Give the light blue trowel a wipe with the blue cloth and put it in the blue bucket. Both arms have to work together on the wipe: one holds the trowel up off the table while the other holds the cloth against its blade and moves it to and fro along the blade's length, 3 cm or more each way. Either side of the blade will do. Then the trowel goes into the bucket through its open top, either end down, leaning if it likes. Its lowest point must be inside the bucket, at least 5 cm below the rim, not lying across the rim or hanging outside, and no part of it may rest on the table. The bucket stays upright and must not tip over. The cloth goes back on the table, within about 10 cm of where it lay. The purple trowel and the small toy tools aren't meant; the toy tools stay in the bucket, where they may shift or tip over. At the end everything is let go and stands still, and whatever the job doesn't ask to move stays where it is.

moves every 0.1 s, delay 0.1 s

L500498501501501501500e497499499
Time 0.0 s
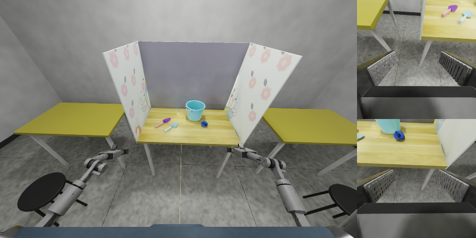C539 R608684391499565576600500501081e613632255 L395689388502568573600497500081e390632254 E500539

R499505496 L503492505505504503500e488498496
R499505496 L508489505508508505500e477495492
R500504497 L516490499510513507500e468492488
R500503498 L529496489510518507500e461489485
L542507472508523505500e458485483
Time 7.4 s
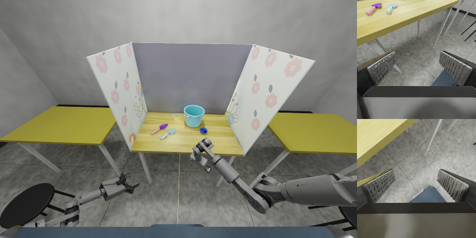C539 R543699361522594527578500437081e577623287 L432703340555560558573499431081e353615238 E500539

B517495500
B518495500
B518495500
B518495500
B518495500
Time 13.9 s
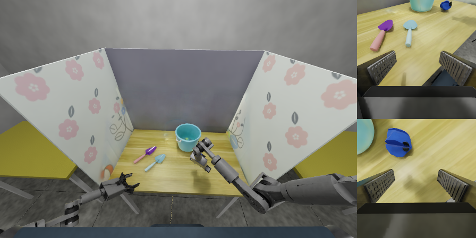C539 R543699361522594527578500437081e577623287 L432703340555560558573499431081e353615238 E500539

B518495500
B518495500
B518495500
B518495500
B518495500
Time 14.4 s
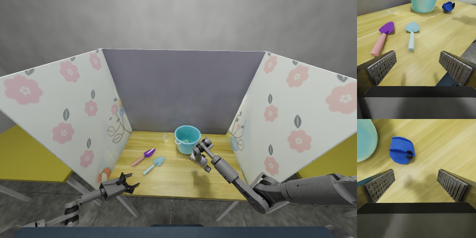C539 R543699361522594527578500437081e577623287 L432703340555560558573499431081e353615238 E500539

B518495500
B517495500
B517495500
B517495500
B518495500
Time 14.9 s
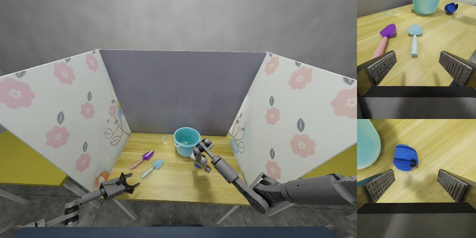C539 R543699361522594527578500437081e577623287 L432703340555560558573499431081e353615238 E500539

B518495500
B518495500
B518495500
B517495500
B517495500
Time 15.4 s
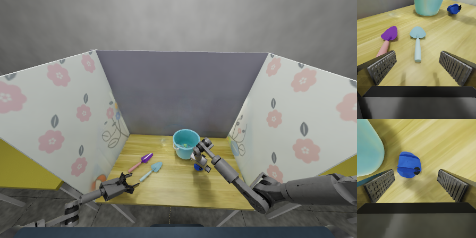C539 R543699361522594527578500437081e577623287 L432703340555560558573499431081e353615237 E500539

B513496500
B508497500
hold
hold
hold
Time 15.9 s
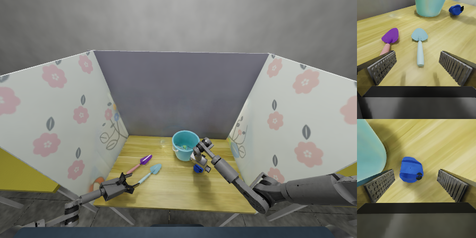C539 R543699361522594527578500437081e577623288 L432703340555560558573499431081e354616238 E500539

hold
R502512508498505502500 L508511504502501498465
R503524517496510504500 L516522507504501496465
R502517514497508503500e503488526 L513518506503499496475
R500517505499503502500e510492519 L508517504502499496495
R502524504 L507521503503500497506
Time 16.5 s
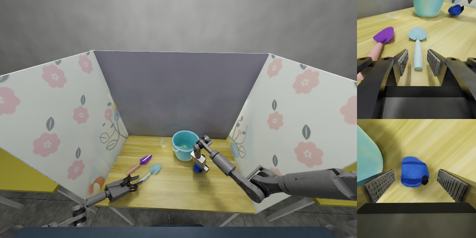C539 R543707366519596522571502430081e576619294 L437710342558554561572500431041e364622236 E500539

R502519500 L504516502
R502508499 L502508501
R500502500500500500460e506496508 L500503501500500500460
R500501500500500500460e506496508 L500501501500500500460
R502499503501499499460 L500500500500500499468
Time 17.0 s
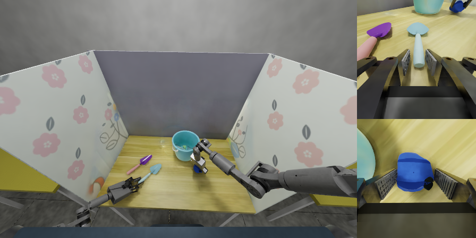C539 R543713366519596522571502430062e578618297 L438715342559552562572500431027e371625237 E500539

R500500501500500500465 L500500500500500500479
R501502499499500500474 L500500501500500500479
R502501499500500499474 L500500500500500500479
R502501499500500500474
R501494499 L500496500
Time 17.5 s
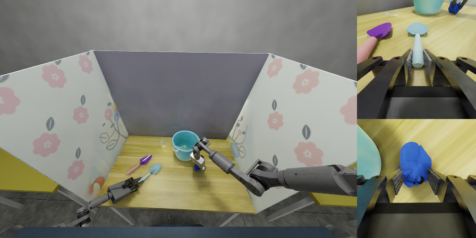C539 R542712367519596523571502430045e578617299 L438715342559552562572500431021e370625237 E500539

R501487499 L500492500
R491472497 L507482493
R481458494500500500488e501492512 L512474487
R467462492499497503495e500490515 L519469479499497503490
R459469491499493506494 L524468473497494506490
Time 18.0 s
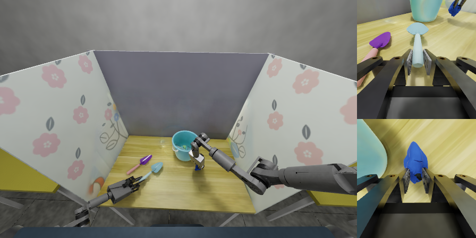C539 R537700363518596520571501430024e579616300 L442706340558552563573501432021e368623232 E500539

R457472488498492507494 L528465469497494506490
R456472487498492507505 L528465469497494506490
R457472487498493507500e493488513 L528466470497493506490
R456472487497493507500e493485517 L528466470498493506490
R458471490498493507500 L529465470497493506490
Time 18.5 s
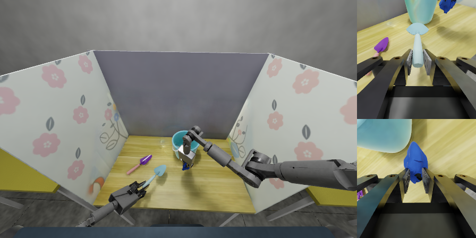C539 R514685355503599517580508440024e574612304 L456688324541563566581508441021e376619215 E500539

R458471488498493507500 L529465471497493506490e534499481
R457471486498492507500 L530464471497493505490e535499485
R456471487498493508500e488481515 L529465471497494506490
R475484493498496504500e496485514 L519480483499497503490
R497496502 L507495495e503501500
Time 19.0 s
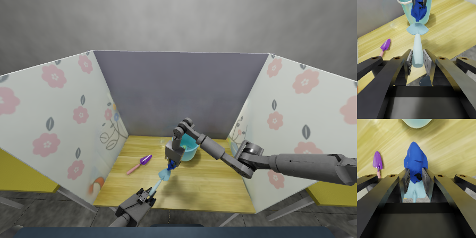C539 R491670348488599512585517451024e567605309 L470670310526570567585516450021e395618204 E500539

Le495503505
hold
hold
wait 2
R499506492
R497512484
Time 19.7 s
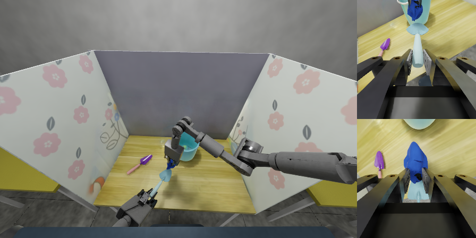C539 R491670348488599512586516451024e566603310 L470670308525571566585516451021e396618204 E500539

R493507479
R489499477e500496504
R487496478e500492508
R490495480
R500502500
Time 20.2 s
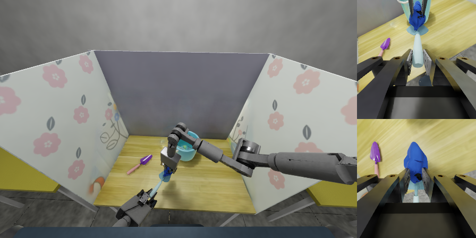C539 R487671337488599512586516451023e566604310 L470671308524571566585517451021e396618204 E500539

R509508520
R515511527e516490519
R515511527e516488520
R505503506
R491496481
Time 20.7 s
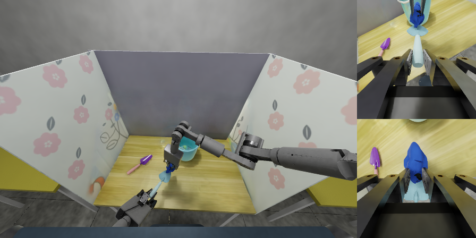C539 R490674345488599512586516451023e569601315 L470671308524571566585517451021e396618204 E500539

R484493472
R485493472e492495500
R497501496e503492509
R510509521
R515513527
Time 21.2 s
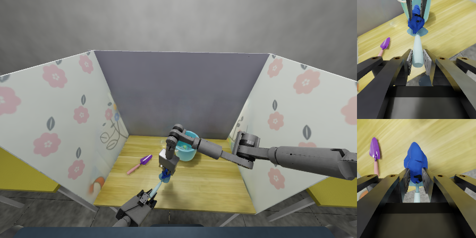C539 R486673338487598512586517452023e567599315 L470671308524571566585517451021e396618204 E500539

R514513526
R512501519
R510490512e511489514
R523480510e525490518
R538473511
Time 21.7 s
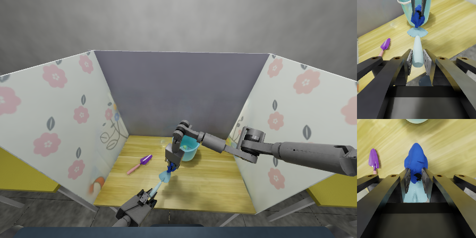C539 R493674347488599511586516452022e573597319 L470670308525571566585517451021e396618204 E500539

R524485507
R506497503
hold
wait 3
R501503502501501500500e501504497
R504509507502502500500e501511491
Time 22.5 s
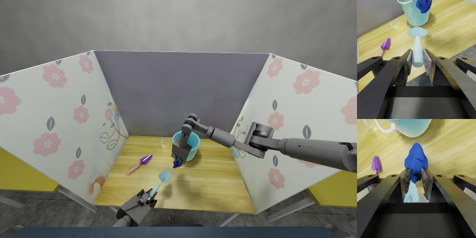C539 R502668350489599512586516451022e581597322 L470670308525571566585517451021e396618204 E500539

R509518512503504500500e501520484
R516527517504507499500e501527476
R526535517504508496500e500531470
R537540514503509494500e500532465
R547543509502510493500e501531462
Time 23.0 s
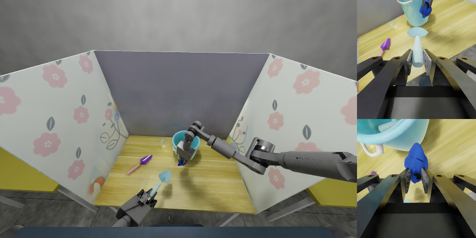C539 R511681360495597522581517443021e582608311 L470670308525571566585517451021e396618204 E500539

R555544502501510491500e501528461
R558542495500509489500e500524463
R554536490499507490500e500519468
R543527488499505492500e501514475
R526516490499503495500e500507485
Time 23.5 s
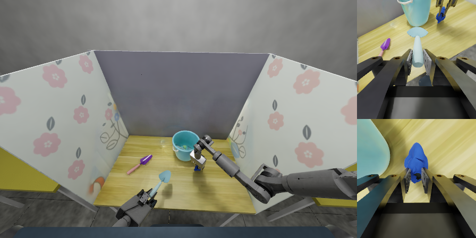C539 R541702360516596523573504432021e582621294 L470670308525571566585517451021e396618204 E500539

R508506495e499502495
hold
hold
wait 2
R500511501
R501522501
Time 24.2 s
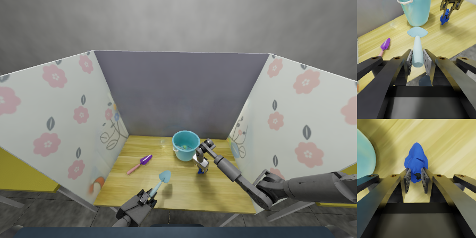C539 R545706358519596522572502430021e582623290 L470670308525571566585517451021e396618204 E500539

R501514500499501500540e503497508
R500503499499501500540e504497508
R502500500500500499540
R500500500500500500524
R500500500500500500512
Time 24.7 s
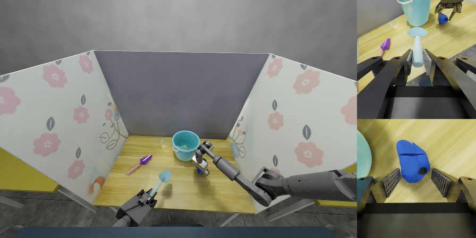C539 R545710359519596522571502430066e582622292 L470670308525571566585517451021e396618204 E500539

R501500500500500500505
hold
hold
hold
R492480492
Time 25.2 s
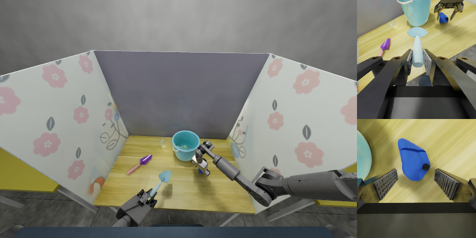C539 R545710359519596522571502430072e582622292 L470670308525571566585517451021e396618204 E500539

R485460485
R481455485
R481455485e502493514
R488475492e505493515
R499494502
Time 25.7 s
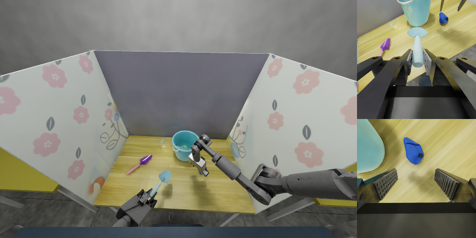C539 R537691351519596521571501430072e582621293 L470670308525571566585517451021e396618204 E500539

hold
hold
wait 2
L506492511501507504490
L512485522502513508490
L516479529504514508490e495527561
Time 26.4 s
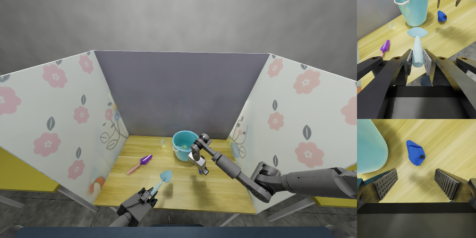C539 R537690351519596522571502430072e582620295 L471670309525572565582519447021e396620206 E500539

L516479529504515508490e493526571
L516478529505516509490
L515478528504515509490
L516479528504515509490e503509574
L516478529504515509490e500504580
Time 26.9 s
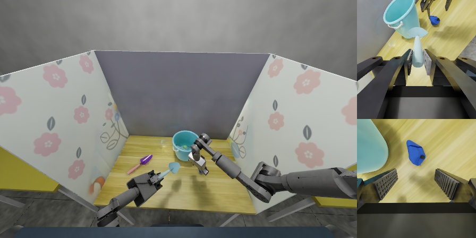C539 R537690351519596522571502430072e582620295 L479659325531574560556536426021e398630241 E500539

L515477530505516509490
L516477529505515508490
L515479528504514509490e507486568
L515479528504514509490e505481571
L514477530505515510490
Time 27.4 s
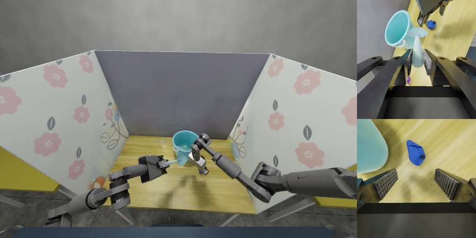C539 R537690351519596522571502430072e582620295 L487649339535576554525548416021e401627278 E500539

L514479528504515510490
L514478528504515509490
L514478528504515509490e503466554
L514479528504514509490e502462553
L513478530504514509490
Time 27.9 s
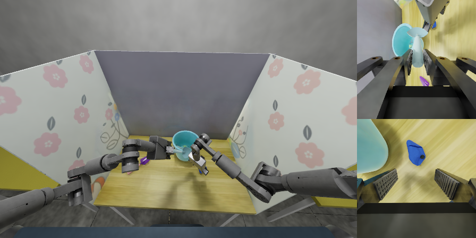C539 R537690351519596522571502430072e582620295 L494640351536580548494554416021e404615304 E500539

L513479528504515509490
L513479528504515509490
L514479527503514509490
L514478528504514509490e509457531
L514479527504514509490e509456528
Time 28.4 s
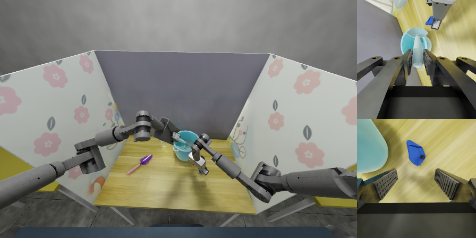C539 R537690351519596522571502430072e582620295 L502629367535584542458554428021e410595324 E500539

L512479528504514510490
L513479527504515509490
L514479527503514509490
L514480527503514510490
L514479527504514509490
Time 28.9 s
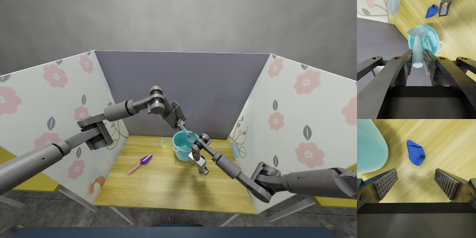C539 R537690351519596522571502430072e582620295 L508619382530588538430547447022e418574335 E500539

L514479526503514509490
L514479525503515509490e526460504
L514479525504514509490e528460500
L513479526504514510490
L509487515502507505490
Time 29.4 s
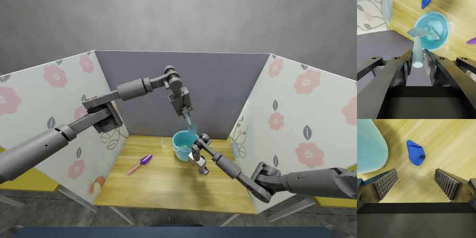C539 R537690351519596522571502430072e582620295 L515609396525590535410535473022e430555337 E500539

L504495503
hold
hold
hold
L499514502e498507500
L497549506500501500490e495525498
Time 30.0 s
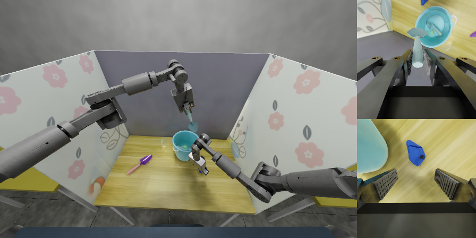C539 R537690351519596522571502430072e582620295 L518607399524590535409533477022e435553336 E500539

L492589507500503501490e491544495
L487615499499504502490e488556490
L484619487499505502490e487557485
L485602480499505501490e487549485
L488566483498503501490e492531489
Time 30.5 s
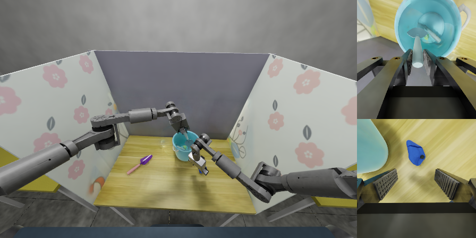C539 R537690351519596522571502430072e582620295 L513657398526590534407533483021e430574332 E500539

L494526491e498512495
L499504498
hold
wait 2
L499510501
L498520501501501500490
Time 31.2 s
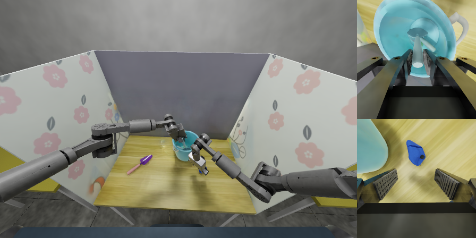C539 R537690351519596522571502430072e582620295 L511669395526591532407532485021e429581329 E500539

L498514500501501500519
L498504499500500501519
L499501500500500501518
L501500500500500500506
hold
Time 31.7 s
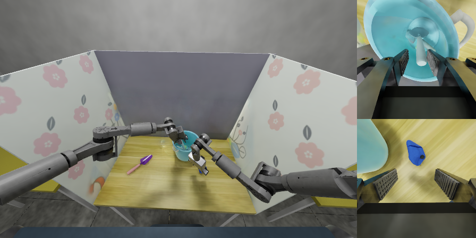C539 R537690351519596522571502430072e582620295 L510674395526591533406532486038e429583328 E500539

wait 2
L500494500
L500488500
L501473500
L500460501e488474516
L501452502500500499531e488469517
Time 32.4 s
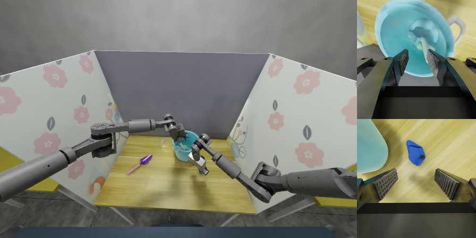C539 R537690351519596522571502430072e582620295 L511666394526591532406532486039e427580330 E500539

L499448502501500500531
L500469502501500500522
L501492502500500500505
hold
hold
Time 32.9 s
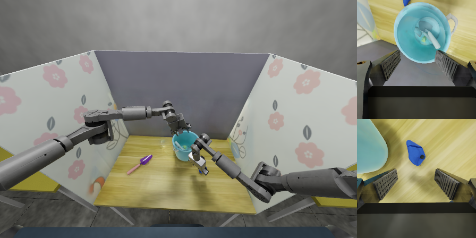C539 R537690351519596522571502430072e582620295 L511649395526591533406532485069e424569335 E500539

hold
hold
hold
hold
hold
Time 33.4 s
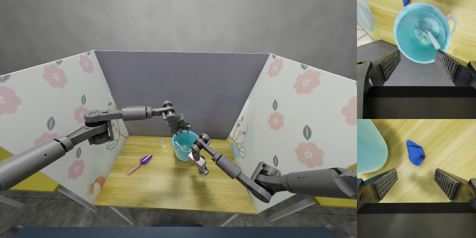C539 R537690351519596522571502430072e582620295 L511649395526591533406532485069e424569335 E500539

hold
hold
hold
hold
hold
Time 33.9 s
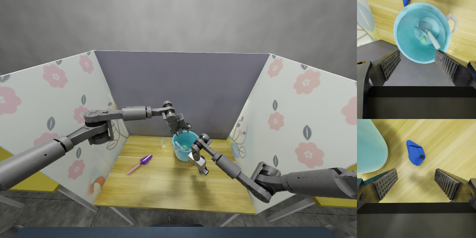C539 R537690351519596522571502430072e582620295 L511649395526591533406532485069e424569335 E500539

hold
hold
hold
hold
hold
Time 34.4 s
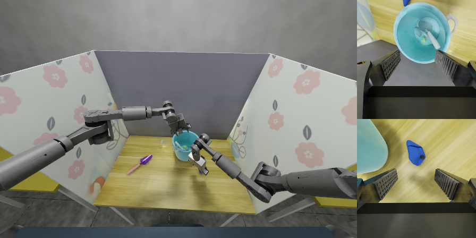C539 R537690351519596522571502430072e582620295 L511649395526591533406532485069e424569335 E500539

done
